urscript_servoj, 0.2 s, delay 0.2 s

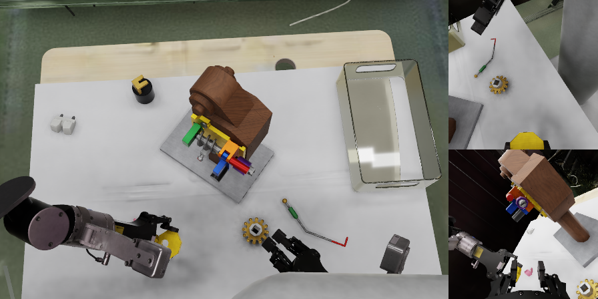R joints -45 25 -24 -106 47 -17 28, 218 -24 183, 72 69 -5, 46 -53 -72, 29. L joints -1 65 40 -108 4 -6 -51, 233 166 103, -4 -60 -80, -93 31 -20, 48. Camera 112 64 964, 32 -1 -95, -3 -100 0
servoj([-0.7856, 0.4445, -0.4198, -1.8552, 0.8223, -0.2923, 0.4837]) # right
rq_move(150) # right
servoj([-0.0104, 1.1292, 0.6998, -1.8921, 0.0774, -0.1088, -0.8848]) # left
rq_move(83) # left

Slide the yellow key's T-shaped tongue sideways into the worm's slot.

servoj([-0.8293, 0.4733, -0.3978, -1.8975, 0.9429, -0.2133, 0.4864]) # right
servoj([0.0011, 1.0768, 0.6994, -1.9673, 0.0743, -0.0609, -0.8287]) # left
rq_move(241) # left
